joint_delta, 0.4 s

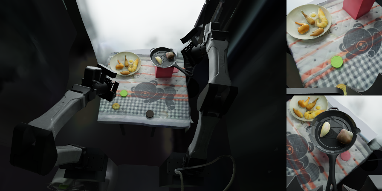R joints -5 126 132 -74 -29 -52, 479 -243 179, 37 45 -81, 78 -62 1, 39. L joints -13 76 49 -20 12 13, 323 150 105, 61 -35 -71, -50 -87 0, 57. Camera -102 -26 849, 49 1 -87, 5 -100 2

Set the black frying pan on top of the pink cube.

R500502500500500500499 L500500500500500500501
